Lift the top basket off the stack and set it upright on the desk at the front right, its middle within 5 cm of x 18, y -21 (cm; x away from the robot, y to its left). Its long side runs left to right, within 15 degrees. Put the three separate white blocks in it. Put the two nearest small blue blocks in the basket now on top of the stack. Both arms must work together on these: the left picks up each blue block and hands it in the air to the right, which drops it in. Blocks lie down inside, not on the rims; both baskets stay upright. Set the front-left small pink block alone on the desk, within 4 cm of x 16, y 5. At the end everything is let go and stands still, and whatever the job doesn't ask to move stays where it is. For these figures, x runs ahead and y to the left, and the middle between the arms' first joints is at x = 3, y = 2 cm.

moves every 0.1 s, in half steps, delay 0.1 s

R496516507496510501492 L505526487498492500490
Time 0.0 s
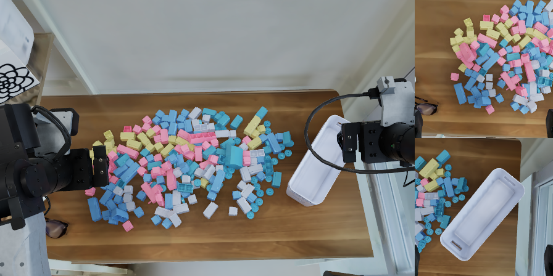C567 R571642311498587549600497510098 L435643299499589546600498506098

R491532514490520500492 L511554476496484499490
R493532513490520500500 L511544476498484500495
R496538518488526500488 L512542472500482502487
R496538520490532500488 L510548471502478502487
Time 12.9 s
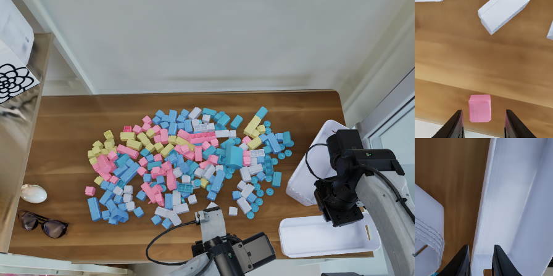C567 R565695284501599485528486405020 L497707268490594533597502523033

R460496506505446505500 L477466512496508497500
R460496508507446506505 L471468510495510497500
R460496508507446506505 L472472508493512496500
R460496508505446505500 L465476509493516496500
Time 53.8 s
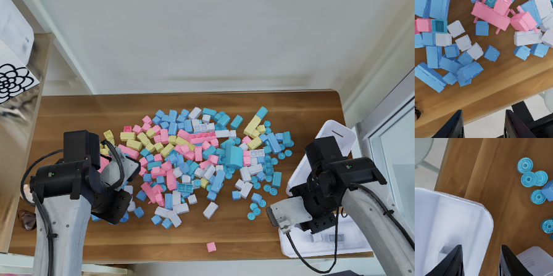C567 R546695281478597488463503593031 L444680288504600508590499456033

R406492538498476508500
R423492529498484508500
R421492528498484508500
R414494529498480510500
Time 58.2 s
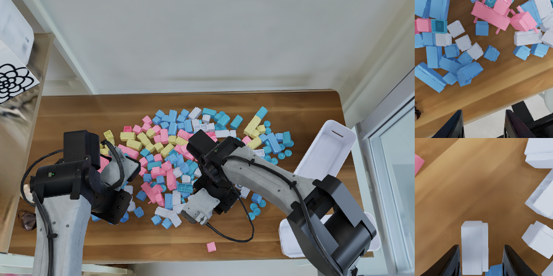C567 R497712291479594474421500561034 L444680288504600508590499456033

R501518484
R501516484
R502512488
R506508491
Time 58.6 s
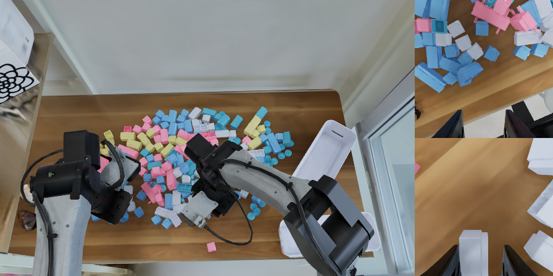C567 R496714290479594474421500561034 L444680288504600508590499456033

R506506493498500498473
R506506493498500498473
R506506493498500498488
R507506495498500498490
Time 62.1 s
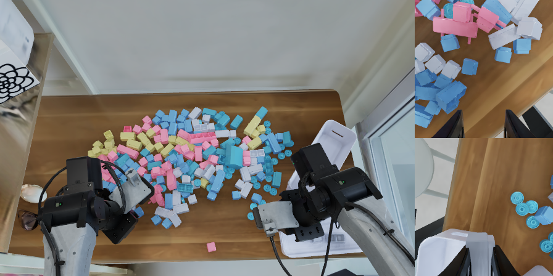C567 R538690276468594490479503598018 L450690284518597516572499430033

R559506482506520501490 L523524488509526488500
R543526489508510502490 L522526492508522489500
R532548492508504502490 L521530498508520491500
R528554494506502501490 L521532496506516491500
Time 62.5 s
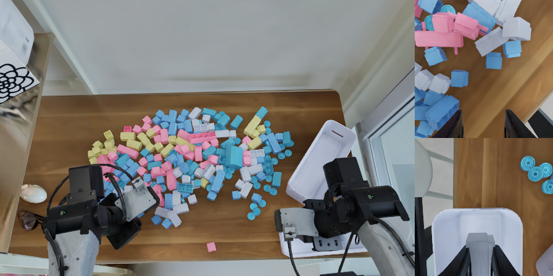C567 R548694272467594495494503600018 L453694283524595518563499422033

R519548498506498499490 L519530498504512493500
R512540502508496500490 L518526500501508494500
R509534504506496499490 L516522499501506494500
R510528502 L516520499499504496500
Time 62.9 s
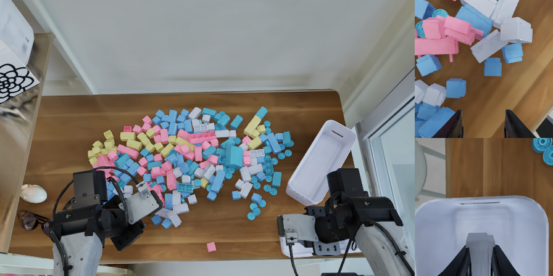C567 R550704272467594496495503600018 L454698283526595520559501420033

R509522504 L515518497497504495500
R507516504 L515516497497504495500
R507512506504496499490 L513518497497502495500
R507512506 L515518497497502495500
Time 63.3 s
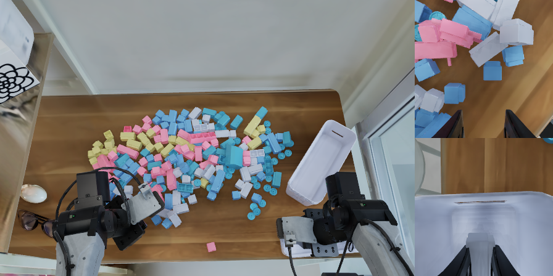C567 R551709271467594496495503600018 L454700283526594521558502419033

R509512506 L513516497497502495500
R509512506 L513516497495502495500
R509506508506498499490 L513514497495500495500
R507502506506498499514 L513512497497500495500
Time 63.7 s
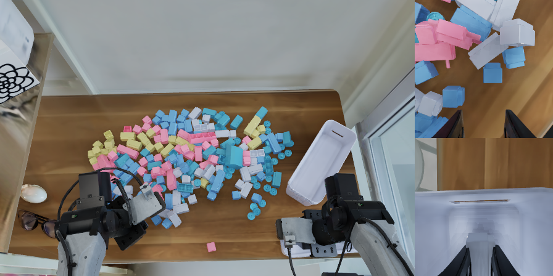C567 R551711271467594495495503600018 L455701284526594520558501418033

R507498508506498499513 L511510496
R505496507506498499509 L511508496
R504494509506498499500 L511506496
R505494507506498499500 L511506496
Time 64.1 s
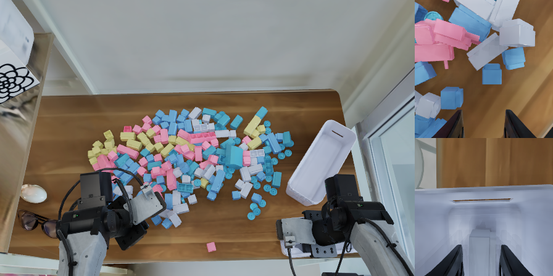C567 R551712271467594495495503600030 L455702283526594520558501419033

R505494507 L509506498
R505494507 L504504499
R503496507
R501496504
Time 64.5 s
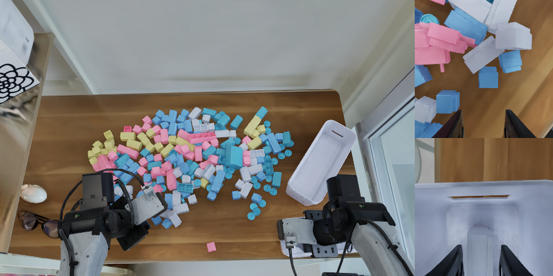C567 R552712271467594497494501600030 L456702283528594520558500419033

R501496504
R501498504
R501498504
R501498504
R501498504
R501498504
R501498504
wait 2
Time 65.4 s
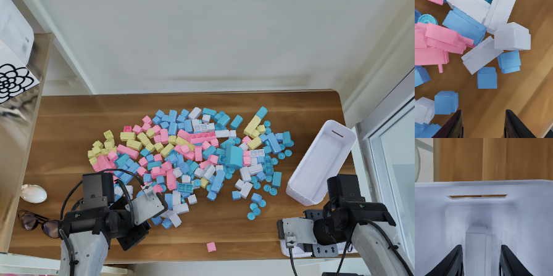C567 R552711272467594497494501600030 L456703283528594519558499419033

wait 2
R504480501 L504512501
R508458502 L507526504
R511440506 L514538501
R511438508 L515538499
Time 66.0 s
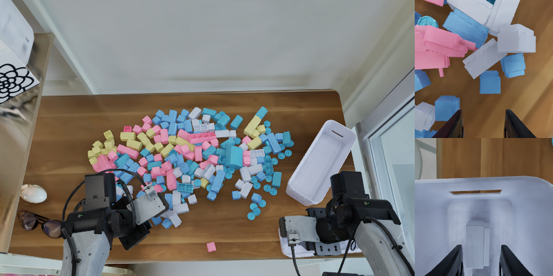C567 R553707272467594497495501600030 L457705284528594520557501418033

R509446506 L513532499496496499500
R507456504 L508520500496494501500
R506464501 L506512501
R504470499 L504508503
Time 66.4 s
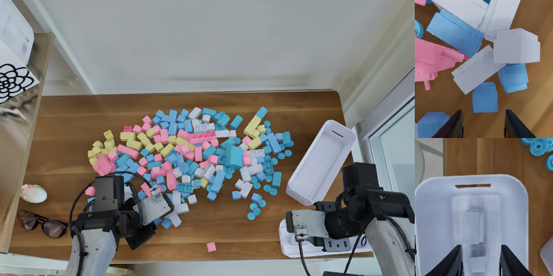C567 R554698274467594498495500600030 L459710284529594520557499418033

R504476499 L502508502
R504478499 L500508500
R502480498 L500506500
R503482496 L500506500
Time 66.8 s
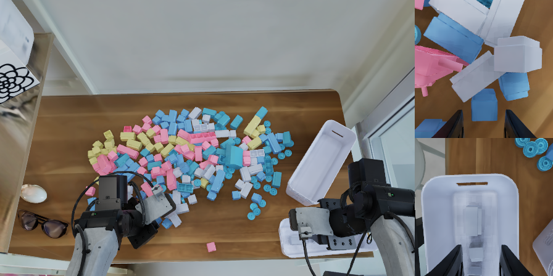C567 R555694274467594499494500600030 L460711285529594519558499419033

R503484496 L500506502
R503486496 L500506502
R501492496 L498504500
R499498494
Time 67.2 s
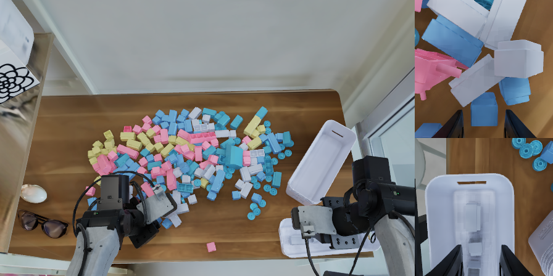C567 R556691275467594499494499600030 L461712285529594519558499419033

R499500494 L496502499500498502473
R499500494 L496500499500498502473
R499500494 L498500502500500502489
R499500496 L498500502500500502490
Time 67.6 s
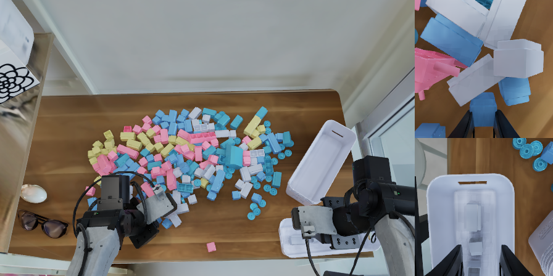C567 R556691274467594499494499600030 L461712285529594519559498419018

L498500502500500502490
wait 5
R489496502499502504500 L495482505504500503490
R479494504500502510500 L490464508506500501490
R463488509499504516500 L490448508506498499490
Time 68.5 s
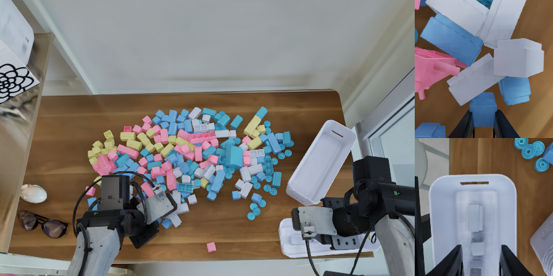C567 R555691274467594498494500600030 L460712284528594518559498419018

R449484512499506522500 L492438511509498496490
R438482514499508526500 L499434514507492487490
R434480515498510530500 L506434511504486480490
R431478516498512530500 L520438512499480473490
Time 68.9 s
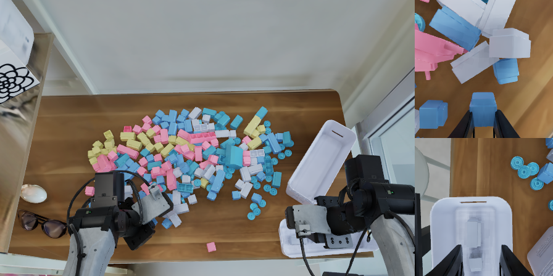C567 R549689275460591498494499600030 L459706283528595515561495421018

R431478516497512532500 L528442512497474467490
R430476514497512532500 L534444511494470462490
R430476512495512534500 L539446510490468459490
R429476510493512533505 L545448511490466459490
